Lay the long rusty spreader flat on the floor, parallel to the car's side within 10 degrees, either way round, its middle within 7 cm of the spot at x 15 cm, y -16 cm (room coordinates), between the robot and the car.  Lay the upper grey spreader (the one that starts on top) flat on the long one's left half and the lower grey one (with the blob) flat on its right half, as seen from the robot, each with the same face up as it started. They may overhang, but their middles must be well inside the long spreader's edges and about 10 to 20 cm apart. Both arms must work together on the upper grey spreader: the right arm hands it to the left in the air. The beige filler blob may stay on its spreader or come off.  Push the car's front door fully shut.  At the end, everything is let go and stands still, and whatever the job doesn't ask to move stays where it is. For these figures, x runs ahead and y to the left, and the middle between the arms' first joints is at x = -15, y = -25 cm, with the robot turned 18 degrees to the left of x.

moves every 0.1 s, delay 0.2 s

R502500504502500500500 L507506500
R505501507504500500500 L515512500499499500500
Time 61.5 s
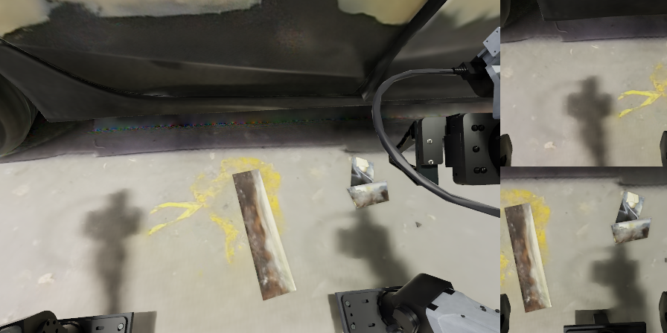C561 R561565290499589545600499504098 L406565301496588547600500508098

R508501512506500501488 L525520499498499500500
R509500516509499501488 L530521498499498500500
R509499520511497501494 L531522498500496500500
R503498516509496500500 L519513500501494500500
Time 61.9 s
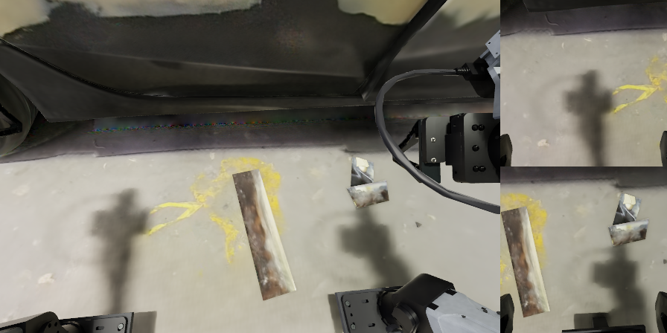C561 R564566293500587548600499501087 L416573300498591542600500504098

R503497518509496500491 L518513501501493500500
R504496520510496501491 L520516502501493501500
R507498521511497501495 L528523500500494501500
R504496517510497501500 L521516500501495500500
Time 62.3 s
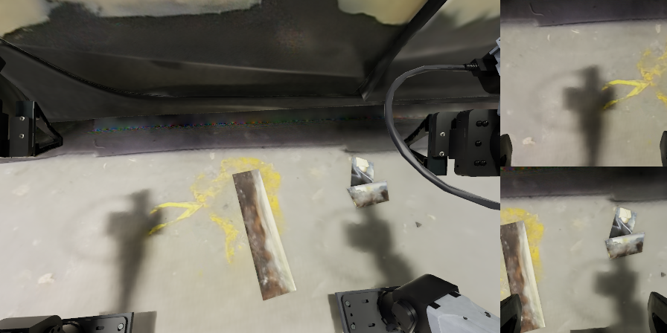C561 R567567297500584554600499501079 L424580299498592540600500506098

R502495518511495501490 L519515501502493500500
R504495520511496501490 L521516501502493500500
R508496523512497500495 L528522500501494500500
R504495519510496500500 L521516500501495500500
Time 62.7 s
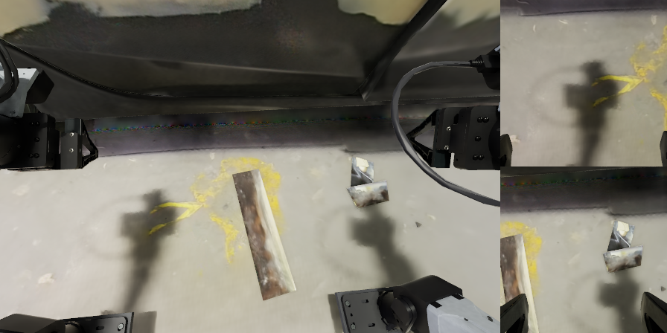C561 R570568301499580560600500501069 L433587299497593538600500507098

R503493520511496500491 L519516502501493500500
R504493521512496501491 L522520503500493501500
R507494522513497501495 L528527502498494501500
R504494518512496500500 L521522501498495501500
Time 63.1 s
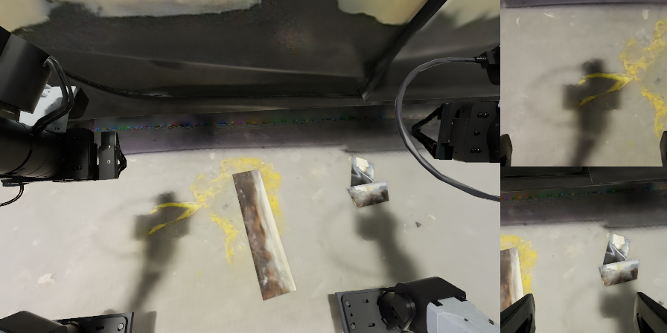C561 R573569306499576565600500501061 L442593298497593537600500509098

R503492519512496500490 L519521502499494501500
R504491521513496500490 L522521502500494501500
R508492523514497500495 L529527501499495501500
R505492519512496500500 L521522501499495501500
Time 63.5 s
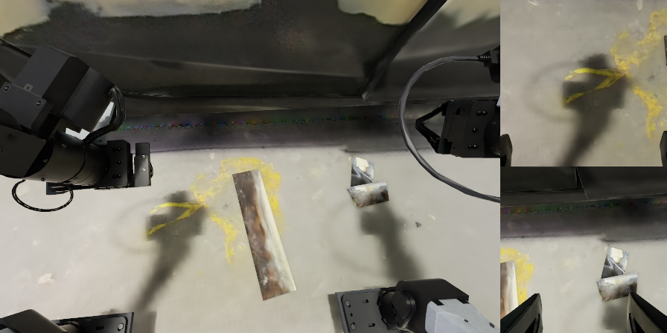C561 R575569309499571570600501502051 L449599298497594535599500510098

R504491520513496500491 L520522502499494501500
R504489521514496500491 L523522502499494501500
R507491523514497500495 L529528500498495501500
R504490519512497500500 L521523499499496501500
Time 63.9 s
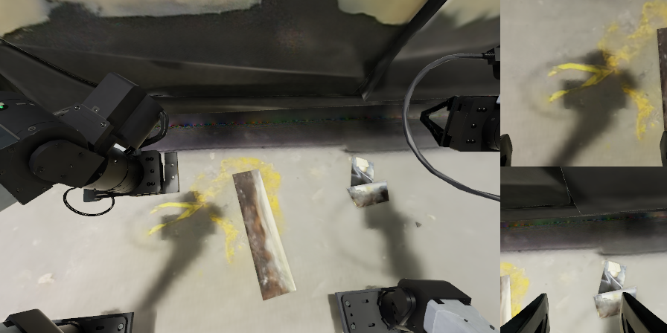C561 R578571314498566576600501502043 L458606298496595532599499512098

R504488520513496500491 L520522499499495501500
R505489521514496500491 L522522500499495501500
R508492523514497500495 L529528500498496501500
R505491519512497499500 L522521501499496501500
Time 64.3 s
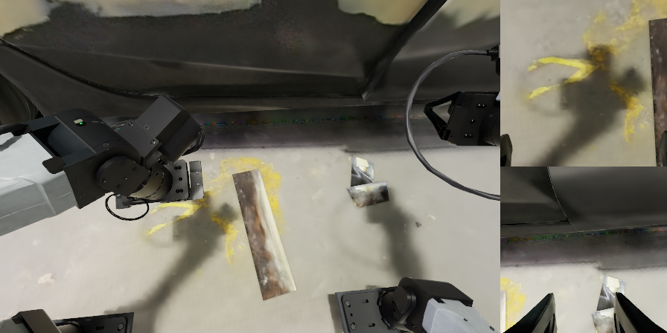C561 R582571319497558581600502502035 L468616297496596528599500514098

R505489520513496499490 L523518502500496500500
R506488521514496499490 L527517503500496500500
R509491523514497499495 L533523502499496500500
R505491519512497499500 L526518503500497500500
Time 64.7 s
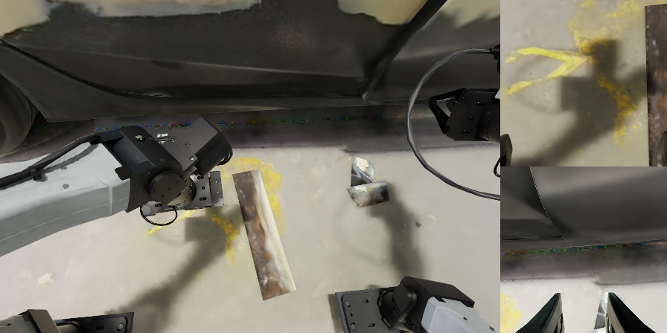C561 R585571324497552586600503502025 L476624296495597526599501515098

R505490519512497499491 L525517502500496500500
R506488520514497499491 L528517503500496499500
R510490522514497499494 L535523502498497500500
R507491518512497499500 L526519500498497500500
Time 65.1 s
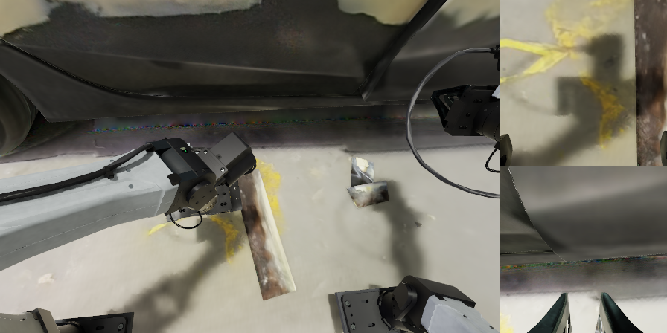C561 R587572328496546589600503503017 L483630296495597524599501517098

R506488518513497499493 L526519499498497500500
R506487519514497498493 L528519499498497499500
R509488521515498499500 L535524499497497500500
R507490517512498499500 L526521497497498500500
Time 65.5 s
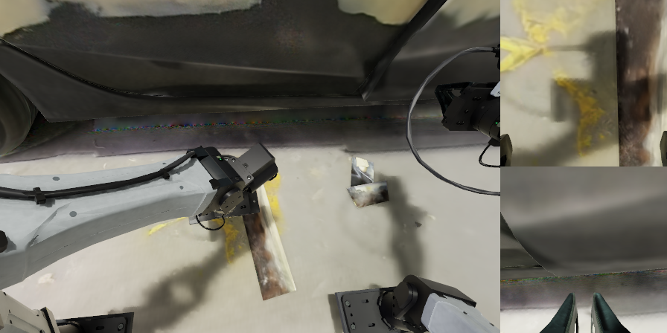C561 R590572332495539592600503504008 L492637297495597523598501519098

R505488516512498499494 L525522496496497500500
R504486517512498499494 L526522496496497500500
R505488518512498499500 L532525497496497500500
R504491515509499500500 L524522494496498501500
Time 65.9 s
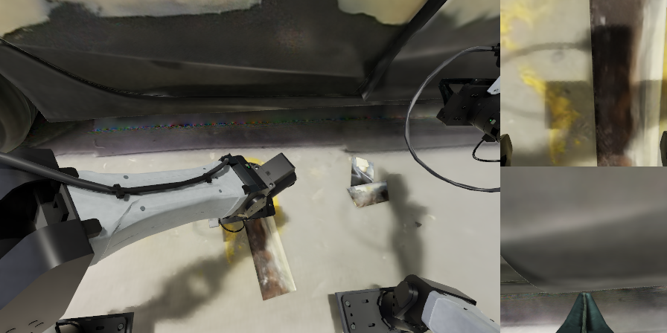C561 R592573337495532595600502505000 L502644297496598522598499520098

R502490513508499500500 L517522493496498502500
R500489512507499499500 L512521495497498502500
R500489512506499499500 L512521497497498502500
R500491511505499499500 L509521495497498502500
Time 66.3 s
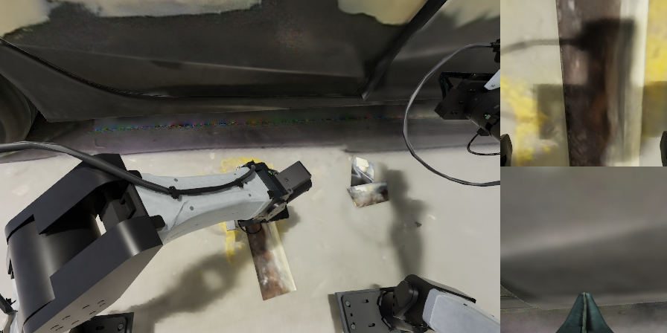C561 R594573341495528596600502505000 L510652297496598519598499521098

R500489510505499499500 L508518494497499502500
R500486509505499499500 L506513495
R499485508505499499500 L504512496
R499483508506499499500 L502512496
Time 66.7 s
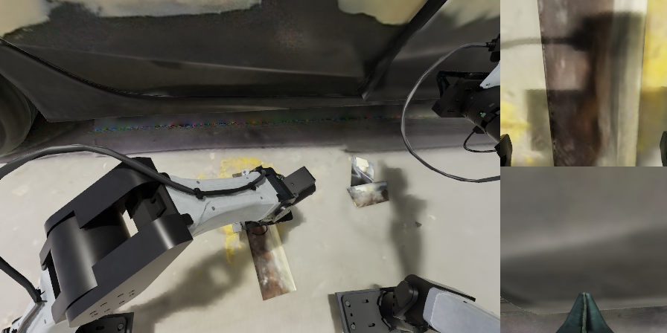C561 R594575343495528596600503505000 L512656296496598518598500522098

R498482509506499499500 L500513496
R498482509506499499500 L500514495
R498482509506499499500 L499514495
R498482508506500499500 L499511495
